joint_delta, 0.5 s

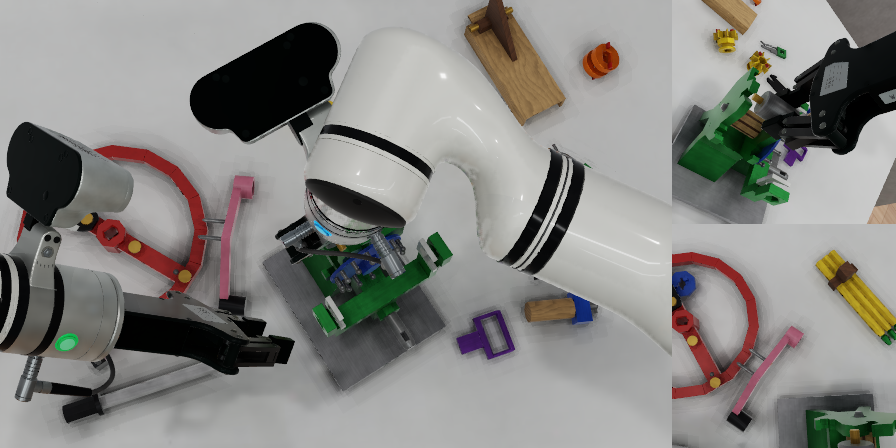R joints 88 116 -110 -51 49 91 36, 375 46 168, 15 7 -99, 43 -90 0, 22. L joints -62 -53 177 85 5 44 -122, 287 106 206, -7 -70 -71, -56 -56 61, 28. Camera 165 64 935, 27 -3 -96, -11 -99 0

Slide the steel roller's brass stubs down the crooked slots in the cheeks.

R491486447497538469513478 L500500500500500500500499
